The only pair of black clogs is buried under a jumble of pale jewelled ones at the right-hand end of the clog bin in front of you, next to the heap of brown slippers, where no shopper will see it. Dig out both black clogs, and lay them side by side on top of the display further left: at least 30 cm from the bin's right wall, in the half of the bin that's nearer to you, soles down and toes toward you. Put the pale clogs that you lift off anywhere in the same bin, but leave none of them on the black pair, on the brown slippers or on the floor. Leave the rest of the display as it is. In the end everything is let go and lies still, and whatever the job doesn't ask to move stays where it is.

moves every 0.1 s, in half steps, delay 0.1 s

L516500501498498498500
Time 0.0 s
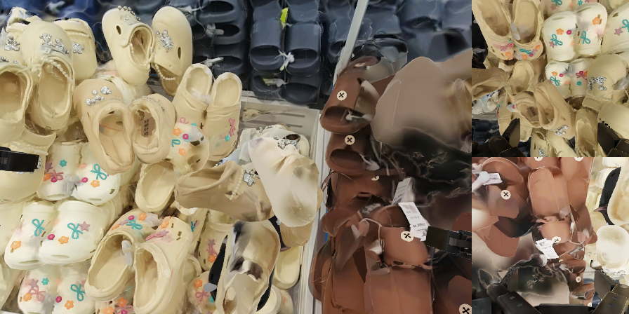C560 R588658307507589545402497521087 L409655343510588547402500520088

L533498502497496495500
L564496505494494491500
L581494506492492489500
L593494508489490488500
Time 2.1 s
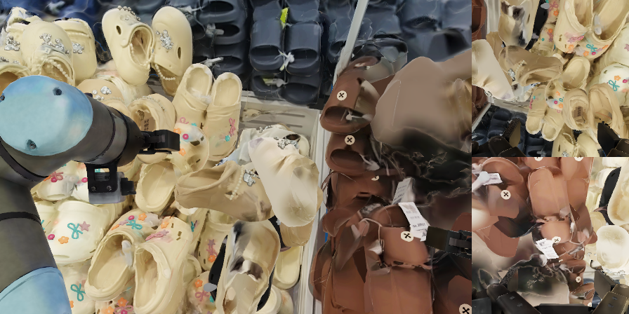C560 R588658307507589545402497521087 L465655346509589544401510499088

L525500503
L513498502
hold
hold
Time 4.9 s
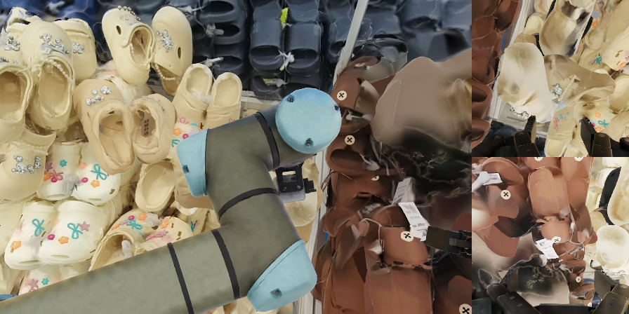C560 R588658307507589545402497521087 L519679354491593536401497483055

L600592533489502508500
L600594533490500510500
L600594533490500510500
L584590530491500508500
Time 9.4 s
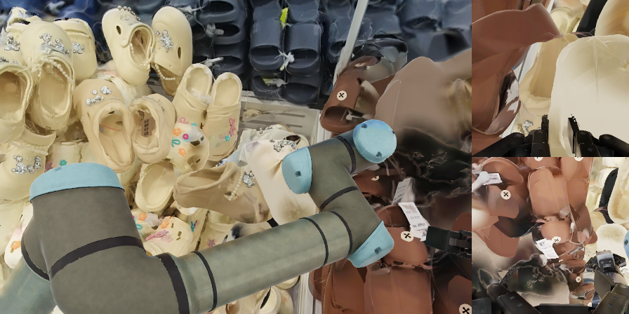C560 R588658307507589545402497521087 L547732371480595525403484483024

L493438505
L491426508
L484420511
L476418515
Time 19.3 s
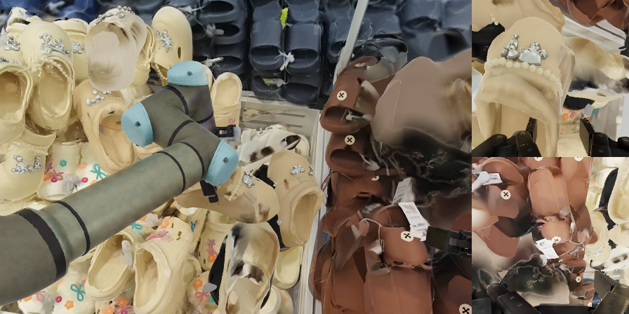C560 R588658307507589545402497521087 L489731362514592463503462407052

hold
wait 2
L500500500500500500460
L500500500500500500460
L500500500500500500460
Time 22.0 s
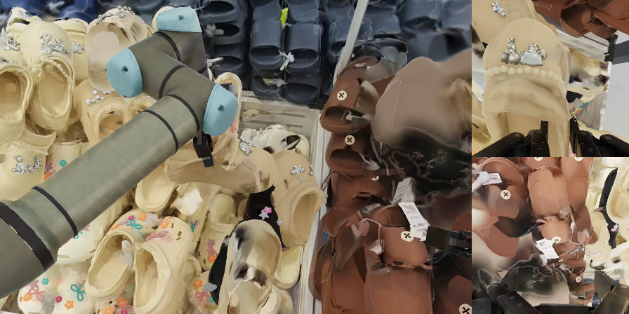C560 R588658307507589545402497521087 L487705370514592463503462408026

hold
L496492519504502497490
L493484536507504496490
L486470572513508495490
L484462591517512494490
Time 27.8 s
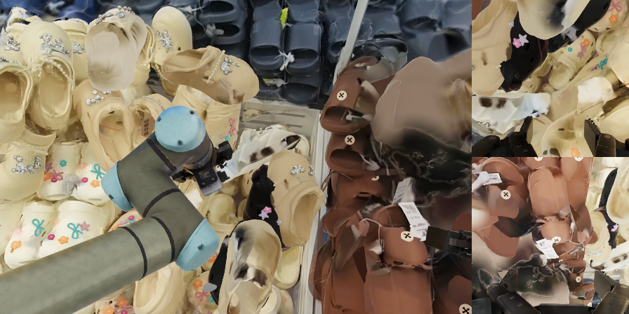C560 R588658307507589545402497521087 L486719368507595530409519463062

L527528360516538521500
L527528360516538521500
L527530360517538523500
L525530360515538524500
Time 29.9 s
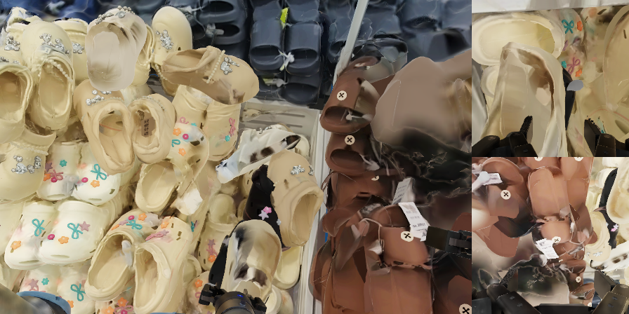C560 R588658307507589545402497521087 L499751311493586550404480520062

L494534522
L496520513
L499508506
hold
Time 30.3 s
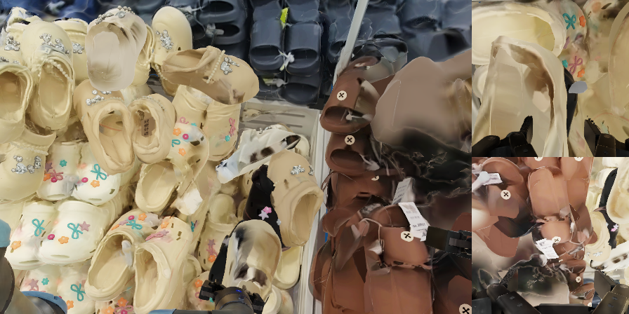C560 R588658307507589545402497521087 L498756315493586550404480520062

hold
hold
L500500500500500500460
L500500500500500500460
L500500500500500500460
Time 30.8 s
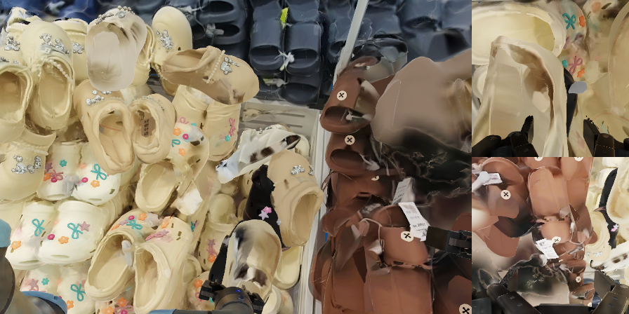C560 R588658307507589545402497521087 L498756315493586551404480520053

L500500500500500500460
L500500500500500500470
L500500500500500500473
L500500500500500500473
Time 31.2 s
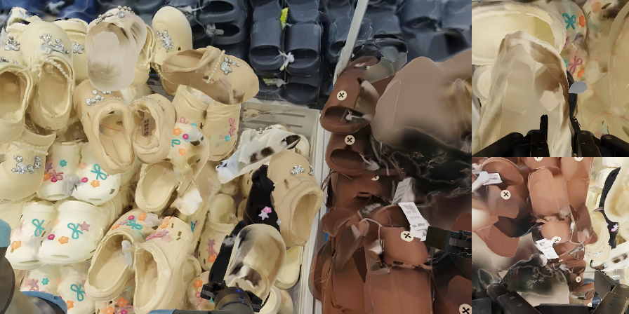C560 R588658307507589545402497521087 L498756315493586551404480520027

L500500500500500500473
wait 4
L498482502
L498466502
L497446505
L497440507
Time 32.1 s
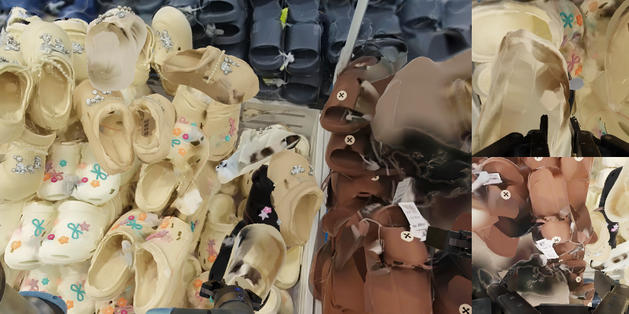C560 R588658307507589545402497521087 L498752315493586551404480520027

L494432511
L493432514
L486420523
L482412530
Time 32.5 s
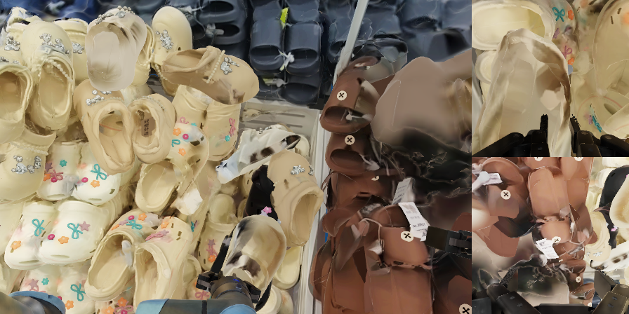C560 R588658307507589545402497521087 L496741317492586550404480520027

L477404537
L477408537
L482428530
L486446521
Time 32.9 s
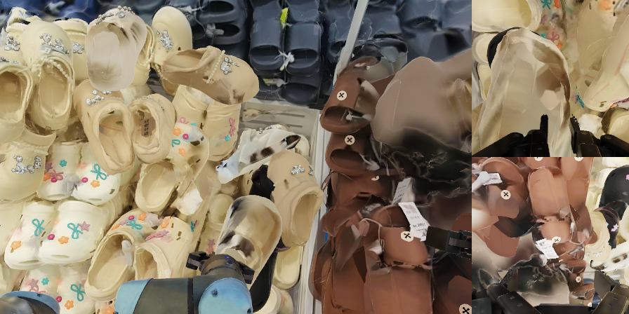C560 R588658307507589545402497521087 L492725323493586550404480520027

L494474509
L497486505
hold
hold
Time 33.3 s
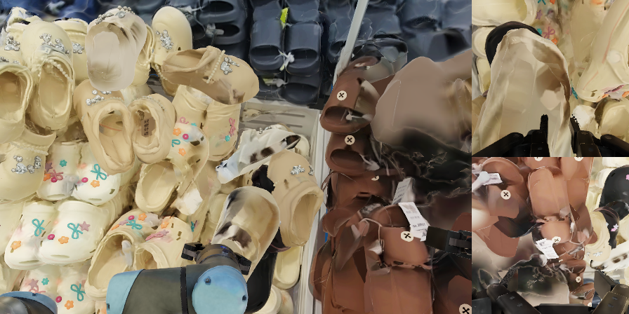C560 R588658307507589545402497521087 L491720325493586550404480520027

L491492516498506502490
L480486533495512507490
L461474561490524512490
L451464579487530517490
L435454601485540519490
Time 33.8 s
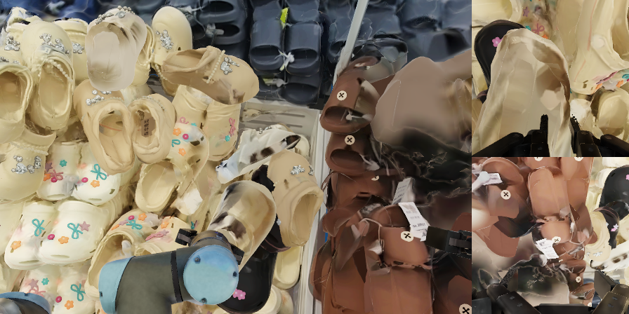C560 R588658307507589545402497521087 L486717332493587548408476530027

L430452610484544520490
L425452615482548520490
L427450615482548520490
L427450615481548518490
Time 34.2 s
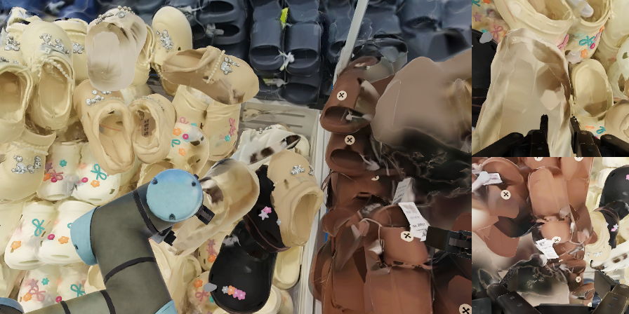C560 R588658307507589545402497521087 L474708352494591540423470557027

L425452615483550518490
L427452615483550516490
L425452613483550516490
L425450615482550514490
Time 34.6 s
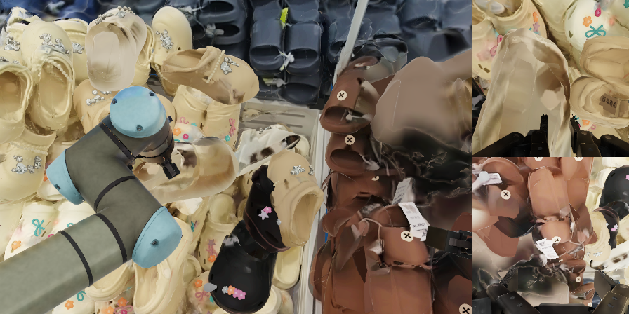C560 R588658307507589545402497521087 L460699373495595532449470581027

L425452615482550514490
L427452613484550511490
L428454610484550509490
L439468594487542507490
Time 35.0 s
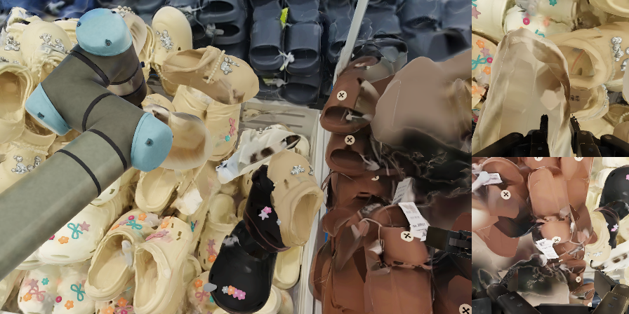C560 R588658307507589545402497521087 L447690393495597523479476595027

L449480580489536506490
L469502549493522504490
L478512533495516503490
L491526514496508501490
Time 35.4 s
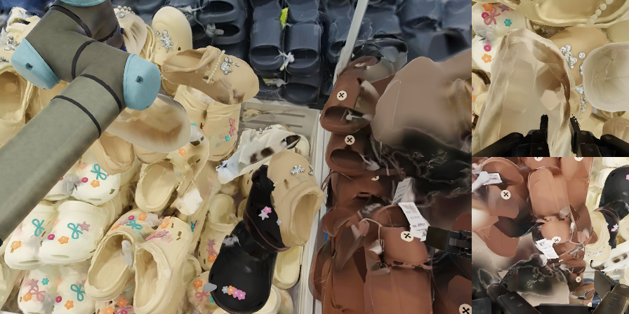C560 R588658307507589545402497521087 L438688407496598518500482598027

L492526512
L497530507
L497532505
L500522502
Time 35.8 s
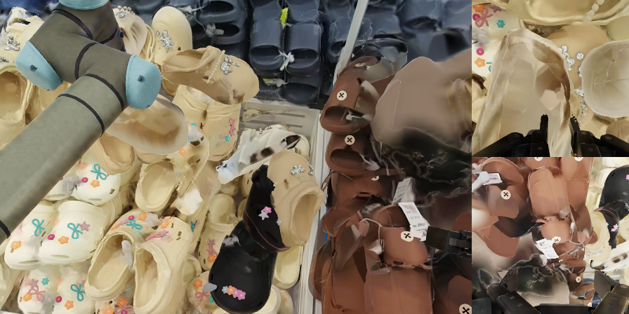C560 R588658307507589545402497521087 L437692409496598517503483599027

L498514498
L495510497
L495510497
L495510497
L495510497
L495510497
L495510497
L497510496
L497510496
L495510497
L495510497
L495510497
L495516497
L493522497
L491528496
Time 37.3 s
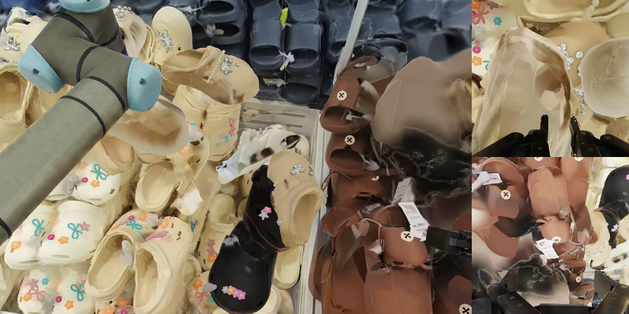C560 R588658307507589545402497521087 L437693409497598518503482598026

L489530496
L491526494
L500500500500500500490
L500500500
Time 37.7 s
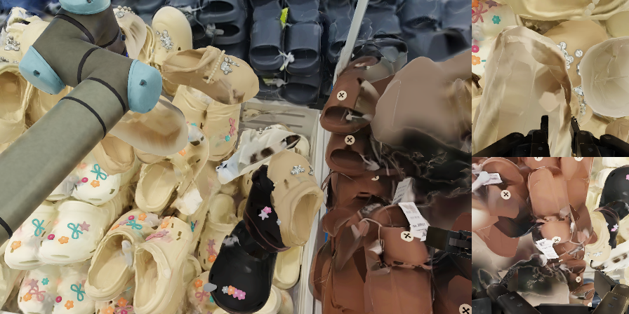C560 R588658307507589545402497521087 L438694410497598518503482598026

L500490500
L504486499
L504486499
L504490499
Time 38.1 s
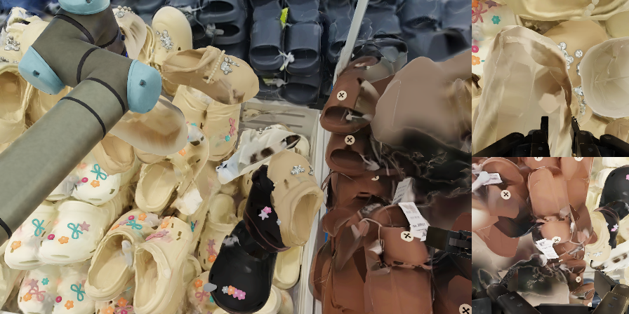C560 R588658307507589545402497521087 L438693410497598518503482598026

hold
hold
hold
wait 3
L500500500498500500528
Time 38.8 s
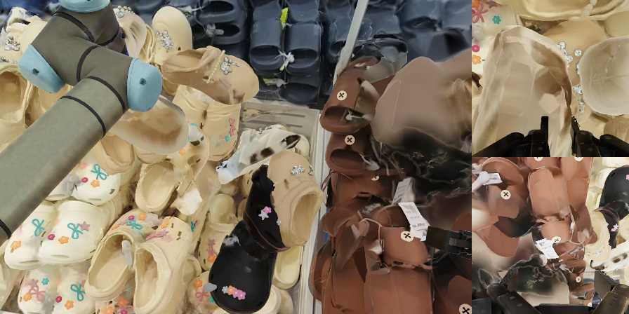C560 R588658307507589545402497521087 L438692409497598518503482598026

L500500500498500500528
L500502500500500500528
L500506500500500500519
L499486496500500500507
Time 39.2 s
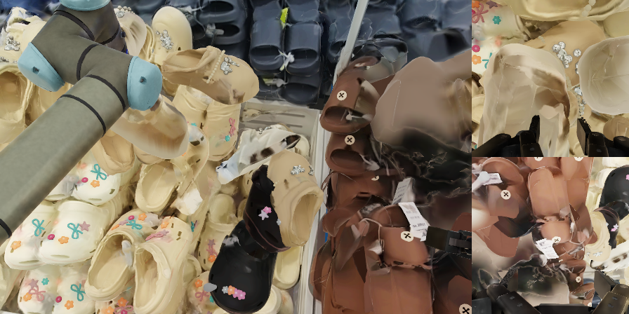C560 R588658307507589545402497521087 L438692410497598518503482598050

L501462494
L506432489500504502500
L512416487500508502500
L537422480502536508500
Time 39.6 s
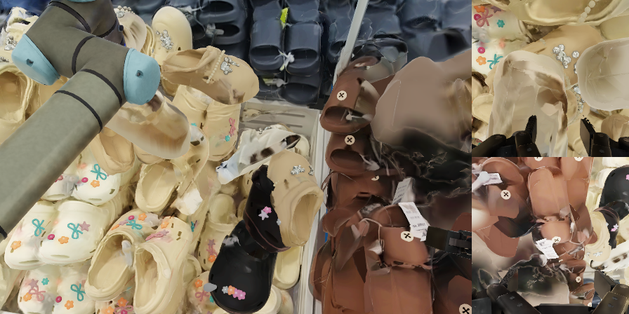C560 R588658307507589545402497521087 L439685408497598518504482598053

L561440478501560514500
L580470474502580520500
L583484475502580520500
L585506475500582520500
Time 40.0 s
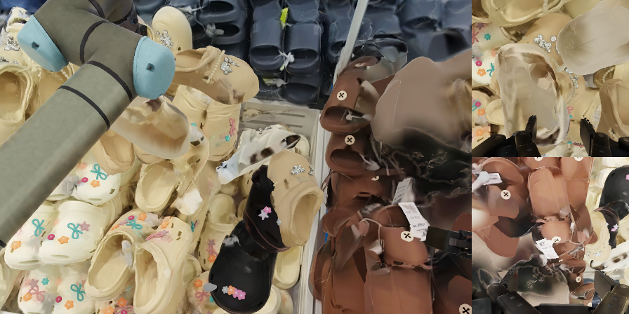C560 R588658307507589545402497521087 L449675404495598520541484590053

L585512475500582522500
L585530475498582523500
L585544475498582523500
L585564475496582523500
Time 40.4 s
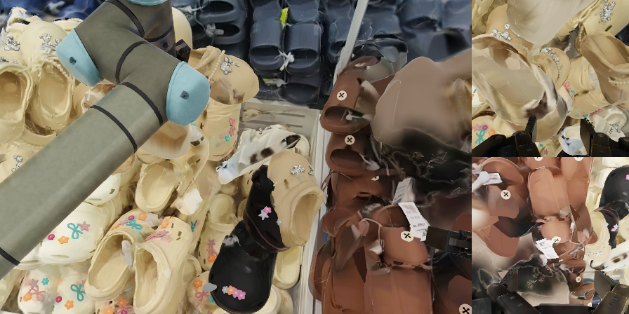C560 R588658307507589545402497521087 L465678400493597523582492557053

L585580475499582525500
L585592475497582527500
L585594475497582527500
L583598475495582527500
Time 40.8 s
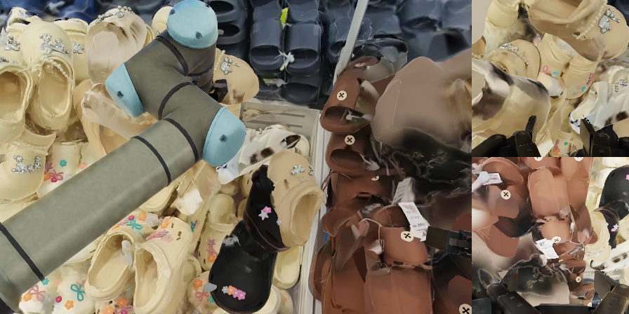C560 R588658307507589545402497521087 L480692395491596526599507508053

L583602475495582525500
L583604475495580527500
L585606475495580527500
L574602481495570525500
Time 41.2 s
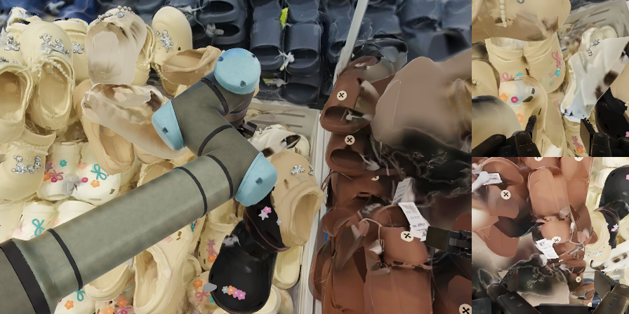C560 R588658307507589545402497521087 L496709391489595529588523459053

L563600487495562524500
L538578494497540515500
L522562500498526511500
L504532501499510504500
